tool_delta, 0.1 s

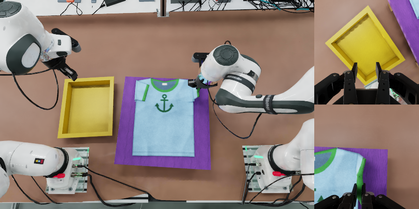R 177 828 371, -3 98 19, 100 4 -2, 12. L -386 702 373, 0 100 0, 82 0 -58, 40. Camera 1043, -3 95 32, 100 3 0

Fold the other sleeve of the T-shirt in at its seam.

R507478512473504497489 L500500500500500500499
